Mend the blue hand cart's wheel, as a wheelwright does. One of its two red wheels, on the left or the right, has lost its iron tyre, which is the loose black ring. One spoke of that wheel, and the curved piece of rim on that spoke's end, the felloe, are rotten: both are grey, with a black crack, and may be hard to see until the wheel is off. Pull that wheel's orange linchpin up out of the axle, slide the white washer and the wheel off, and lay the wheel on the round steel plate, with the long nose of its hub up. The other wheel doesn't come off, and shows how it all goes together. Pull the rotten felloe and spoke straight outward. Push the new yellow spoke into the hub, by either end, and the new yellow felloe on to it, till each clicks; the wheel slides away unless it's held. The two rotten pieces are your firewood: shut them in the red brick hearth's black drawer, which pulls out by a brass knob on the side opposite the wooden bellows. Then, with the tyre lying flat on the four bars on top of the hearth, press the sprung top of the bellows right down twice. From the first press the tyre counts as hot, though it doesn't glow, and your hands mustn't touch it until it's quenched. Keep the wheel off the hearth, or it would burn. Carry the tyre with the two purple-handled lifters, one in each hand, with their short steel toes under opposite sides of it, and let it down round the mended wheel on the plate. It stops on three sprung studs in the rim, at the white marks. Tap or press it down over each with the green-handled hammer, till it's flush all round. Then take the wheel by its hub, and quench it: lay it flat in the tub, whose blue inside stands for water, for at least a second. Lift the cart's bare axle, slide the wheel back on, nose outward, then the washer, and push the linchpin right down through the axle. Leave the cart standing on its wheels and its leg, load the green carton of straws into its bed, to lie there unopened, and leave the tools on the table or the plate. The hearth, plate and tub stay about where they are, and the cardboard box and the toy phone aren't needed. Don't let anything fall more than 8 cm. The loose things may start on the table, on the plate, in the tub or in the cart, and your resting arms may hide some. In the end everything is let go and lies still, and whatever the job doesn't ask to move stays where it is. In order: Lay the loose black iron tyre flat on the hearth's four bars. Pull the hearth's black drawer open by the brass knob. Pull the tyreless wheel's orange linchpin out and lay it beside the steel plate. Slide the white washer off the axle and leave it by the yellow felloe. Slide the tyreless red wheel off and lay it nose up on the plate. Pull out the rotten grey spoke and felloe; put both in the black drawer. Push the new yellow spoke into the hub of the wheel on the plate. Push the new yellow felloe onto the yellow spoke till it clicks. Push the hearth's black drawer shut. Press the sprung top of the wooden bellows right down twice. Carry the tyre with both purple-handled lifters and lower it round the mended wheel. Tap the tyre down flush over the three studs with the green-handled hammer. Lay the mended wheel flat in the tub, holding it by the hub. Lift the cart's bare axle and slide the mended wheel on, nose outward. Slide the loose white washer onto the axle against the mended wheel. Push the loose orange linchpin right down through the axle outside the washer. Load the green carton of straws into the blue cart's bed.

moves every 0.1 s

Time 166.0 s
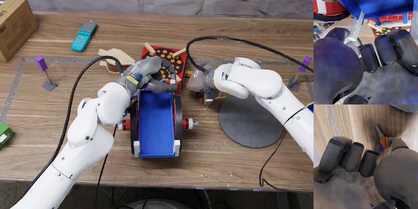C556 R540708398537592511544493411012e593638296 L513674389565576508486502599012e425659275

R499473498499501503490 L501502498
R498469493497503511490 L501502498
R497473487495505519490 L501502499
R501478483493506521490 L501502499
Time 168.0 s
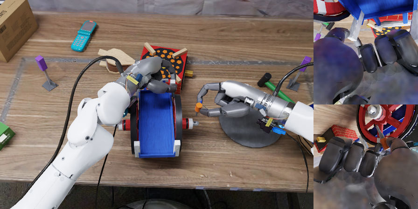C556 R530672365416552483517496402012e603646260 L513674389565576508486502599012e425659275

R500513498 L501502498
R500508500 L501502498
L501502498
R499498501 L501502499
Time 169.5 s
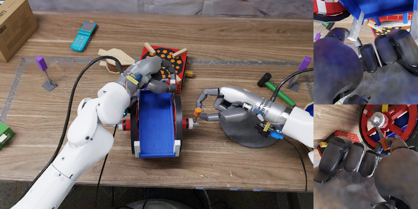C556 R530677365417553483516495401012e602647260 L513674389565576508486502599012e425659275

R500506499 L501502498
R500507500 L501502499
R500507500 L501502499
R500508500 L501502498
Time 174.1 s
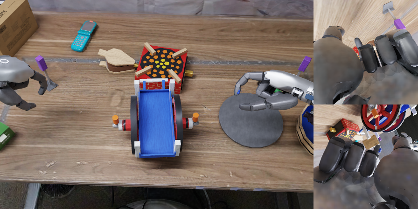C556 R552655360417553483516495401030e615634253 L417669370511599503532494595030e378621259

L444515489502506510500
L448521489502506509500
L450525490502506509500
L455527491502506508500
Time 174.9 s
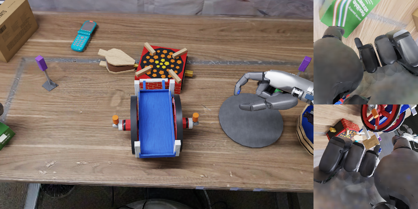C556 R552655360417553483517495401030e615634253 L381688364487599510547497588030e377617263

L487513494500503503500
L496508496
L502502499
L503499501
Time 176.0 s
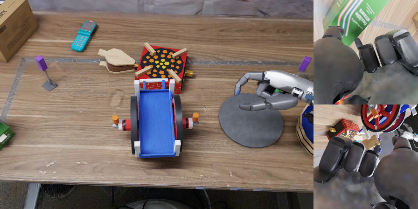C556 R552655360417553483517495401030e615634253 L378690363485598510549499587030e376616264

L502500500
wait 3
L501500500500500500540
L501500500499500500540
L501500500500500500535
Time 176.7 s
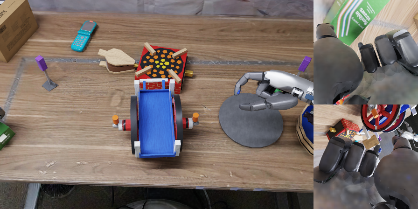C556 R552655360417553483517495401030e615634253 L379690363485598510549499587073e376616264

L501500500500500500520
L500500500500500500509
hold
hold
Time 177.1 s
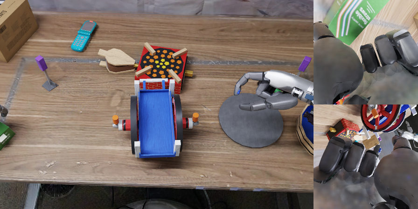C556 R552655360417553483517495401030e615634253 L379690363485598510549499587086e376616264

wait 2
L500508500
L500517499
L500521499
L500519501500500499500
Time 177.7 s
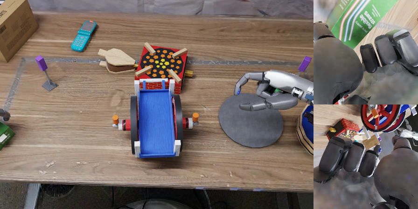C556 R552655360417553483517495401030e615634253 L379696363485598510549499587086e377618265

L499514502e500498507
L499512501e499496505
L498507499
L499504499
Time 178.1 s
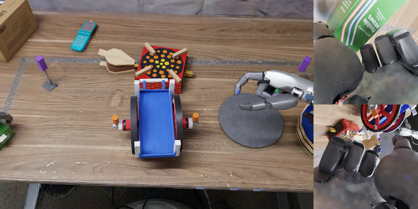C556 R552655360417553483517495401030e615634253 L379700363486599510549498587086e377617266

hold
hold
hold
hold
L499500500500500500460
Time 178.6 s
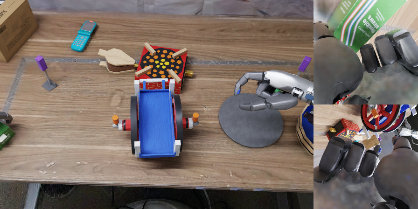C556 R552655360417553483517495401030e615634253 L378700363486599510549498587077e377617266

L500500500500500500460
L500500500500500500460
L500499500500500500460
L501499500500500500460
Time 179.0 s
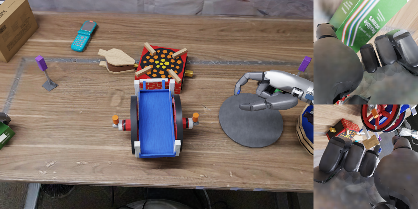C556 R552655360417553483517495401030e615634253 L378700363486599510549498587068e377617266

L501489500
L501478500
L503470501
L505469500
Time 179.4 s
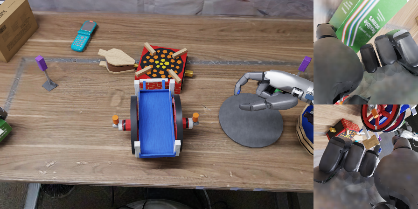C556 R552655360417553483517495401030e615634253 L379692363486599509549499587068e376614265

L509473499
L511477498
L510484498
L508488499
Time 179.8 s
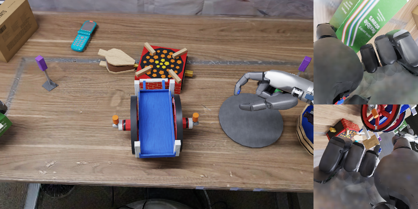C556 R552655360417553483517495401030e615634253 L382684363486599510549499587068e375612262

L505493500
L502496500
hold
hold
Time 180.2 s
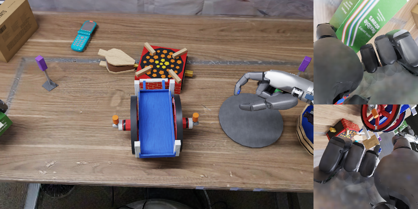C556 R552655360417553483517495401030e615634253 L383683363486598510549499587068e375611261

hold
hold
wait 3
L511489499500503500490
L522478498500506500490
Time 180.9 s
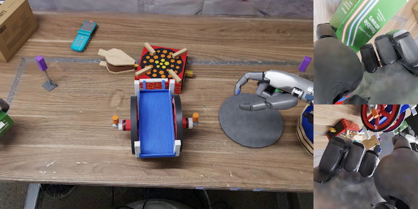C556 R552655360417553483517495401030e615634253 L386680362486599510551499586068e374610261

L532466498500510500490
L536462497500511501490
L539462497500512501490
L542464496500512501490e499489506
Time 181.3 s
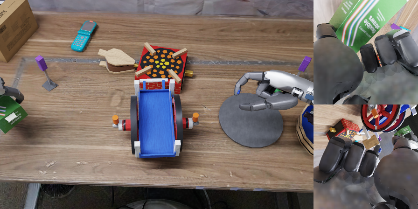C556 R552655360417553483517495401030e615634253 L402665360488599511564499577068e373603262

L545470495500512501490e499493507
L549474497501512500490
L552481496501513500490
L553487495500513501490
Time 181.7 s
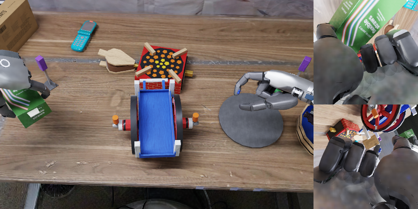C556 R552655360417553483517495401030e615634253 L422655358491599514576498565068e373598266

L556492494500513501490e501490518
L555495493500513501490e501497521
L558495495500513500490
L557493496500513500490
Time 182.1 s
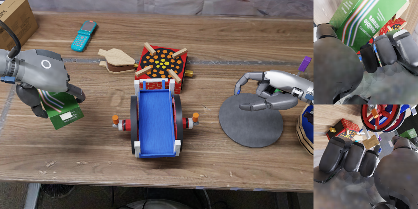C556 R552655360417553483517495401030e615634253 L444653355492599514586500551068e374597275

L559493496500513499490e513541537
L561492496501513499490e519541540
L562492496501514499490
L561493496501514499490
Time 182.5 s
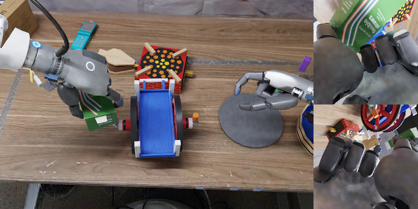C556 R552655360417553483517495401030e615634253 L467651353494599515594500534068e382611290

L561497496500515499490
L561501494500516499490
L557504495500515499490
L552506496500514500490
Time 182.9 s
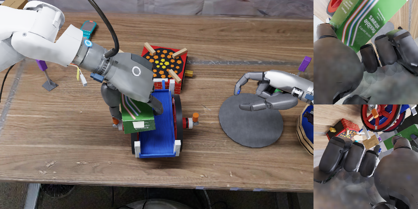C556 R552655360417553483517495401031e615634253 L489652350499599516599499514068e395618306

L540511497500511500490
L529516498500508500490
L514518500500504500490
L505516500
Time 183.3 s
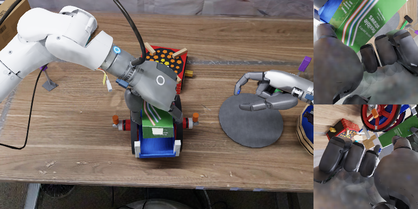C556 R552655360417553483517495401031e615634253 L499657349501599516600499505068e403622312

L501510500
L501504500
hold
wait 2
L501503500501499502490
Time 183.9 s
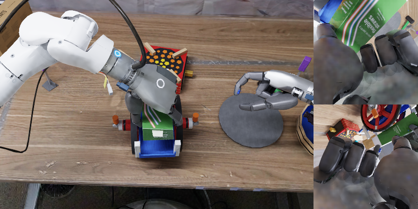C556 R552655360417553483517495401031e615634253 L499659349500599516600499505068e404623311

L501505498502499503490
L501507495502500504490
L500506496501500503490
L500506498
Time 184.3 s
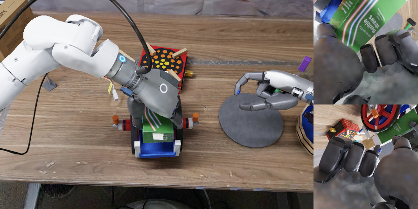C556 R552655360417553483517495401031e615634253 L499661348496598518600503506068e404624311

L500508500
L501508499
L501506499
L500505500
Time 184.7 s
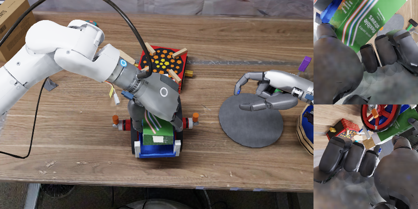C556 R552655360417553483517495401031e615634253 L499664348496598518600503506068e404625310

L500507501e497498500
L500508501e497498499
L499506500
L499505500
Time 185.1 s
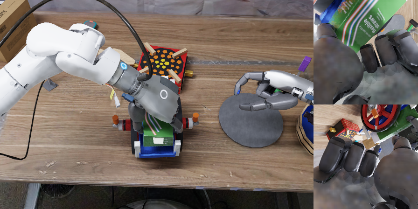C556 R552655360417553483517495401031e615634253 L499666348496598518600503506068e404625310

L499507500
L499508500
L500506500
L501506500
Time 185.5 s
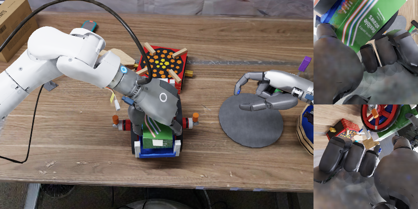C556 R552655360417553483517495401031e615634253 L499669348496598518600503506068e404626309

L501507500
L500508500e497497500
L500505500e496495501
L498505501
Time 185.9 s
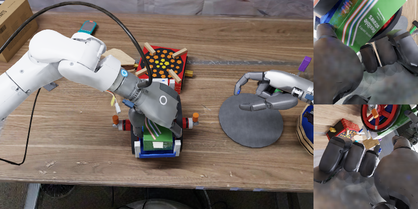C556 R552655360417553483517495401031e615634253 L499671348496598518600503506068e403626309

L500506501
L500507500
L500507499
L500507500
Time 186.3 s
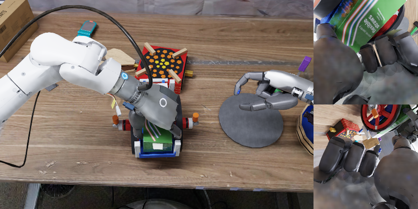C556 R552655360417553483517495401031e615634253 L499674348496598518600503506068e404627308

L500505500
L500504500e497495501
L500504501e496495501
L499503501
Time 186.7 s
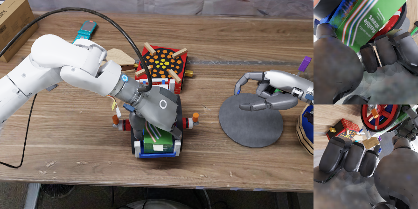C556 R552655360417553483517495401031e615634253 L499675348497598518600502505068e403626308

L499502500
L499502500
L499502500
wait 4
L499501500500500500514
L499501501500500500510
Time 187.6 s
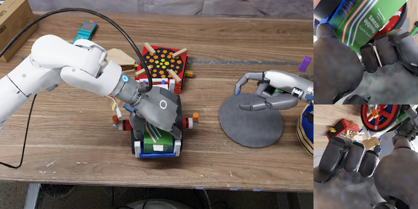C556 R552655360417553483517495401031e615634253 L499676348496598518600503506070e403626308

L499501500500500501508
hold
hold
hold
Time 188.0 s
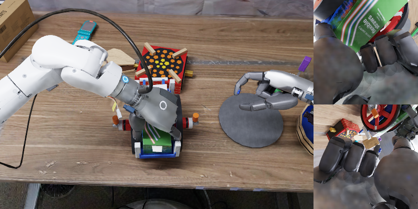C556 R552655360417553483517495401031e615634253 L499676348495598518600504506073e403626308

L501487501
L501476501
L499467501
L495465500
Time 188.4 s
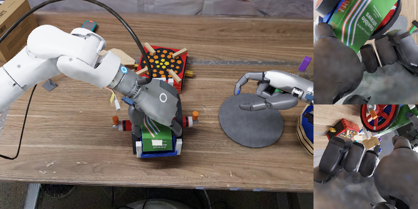C556 R552655360417553483517495401031e615634253 L499667347495598517600504506073e401621310

L481464497
L469465494
L463468495
L464471496
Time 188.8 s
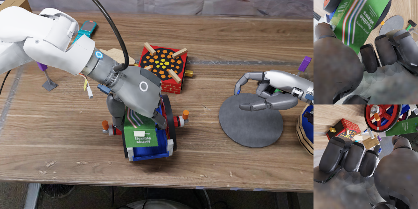C556 R552655360417553483517495401031e615634253 L487654344496598517600503505074e392613307

L470475496
L475479497
L481484498
L486488499
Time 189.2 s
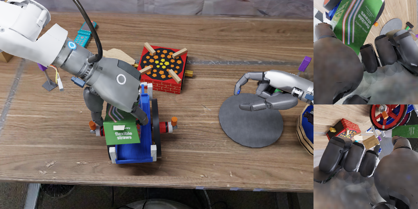C556 R552655360417553483517495401031e615634253 L478647343495598518600504506074e386606303

L494493499
L498496500
L500498500
L500498500
L500498500
L500498500
L500498500
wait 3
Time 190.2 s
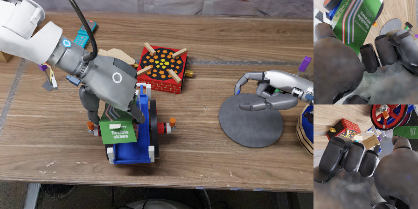C556 R552655360417553483517495401031e615634253 L477646343495598518600504506074e385605302

hold
L501499500500500499460
L501500500500500499460
L500501500500500500460
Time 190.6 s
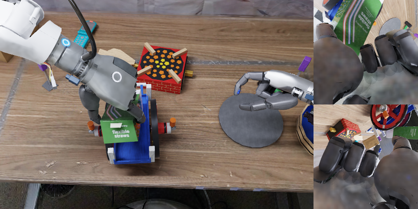C556 R552655360417553483517495401031e615634253 L477645343496598518600503505071e385605302

L499502500500500501460
L499502500500500501460
L506501504
L512502507
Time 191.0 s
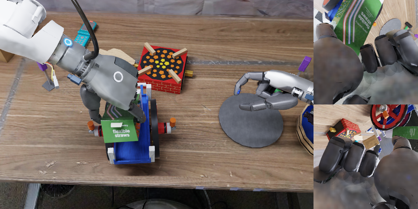C556 R552655360417553483517495401031e615634253 L478646344496598518600503505071e386605303

L511505510
L505509513
L501511514
L500512513
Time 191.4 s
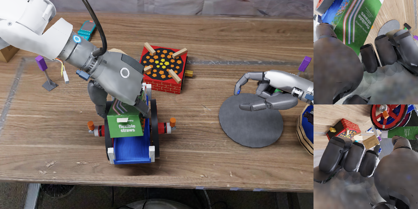C556 R552655360417553483517495401031e615634253 L480649349496598519600504505071e390608306

L500511511
L501511510
L501507505
L501503501
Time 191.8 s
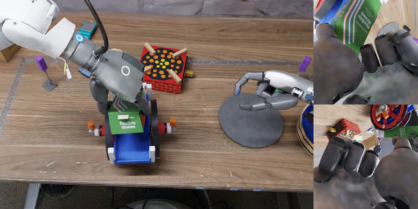C556 R552655360417553483517495401031e615634253 L480651352496598519600503506071e392609308

hold
L501502500
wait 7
L501500502500497500490
L503499505500494500490
L502498506500494500490
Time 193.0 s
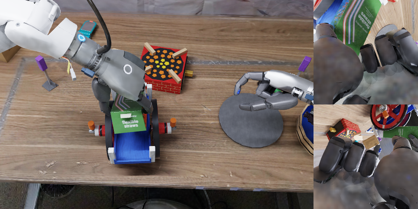C556 R552655360417553483517495401031e615634253 L481652353495598518599503510071e391610307

L501502502501497500490
L500505499
L500506496
L500506497
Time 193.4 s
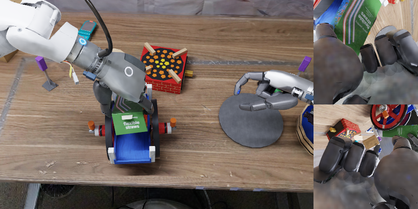C556 R552655360417553483517495401031e615634253 L481653353495598519599503512071e391611306

L500505498
L499506497499501500490
L499507496e497497498
L500508496e497497497
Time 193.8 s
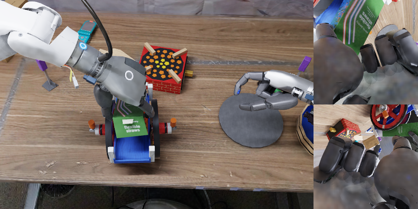C556 R552655360417553483517495401031e615634253 L482655351496598518599502511070e391611305

L499508496
L499507497500501501490
L499508497
L499508497
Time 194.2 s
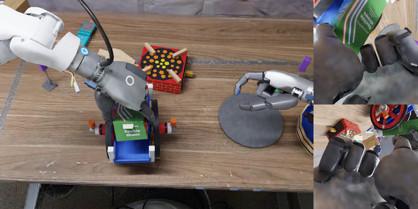C556 R552655360417553483517495401031e615634253 L482658350496598518599503510070e390612305

L499508496
L499508496
L500508497500501500490
L500508497
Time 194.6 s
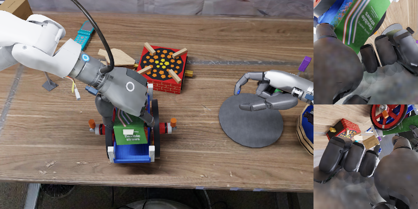C556 R552655360417553483517495401031e615634253 L482661348496598518600503509070e390613304

L500507497e497497498
L500507497e496496498
L499507497
L499507497501501501490
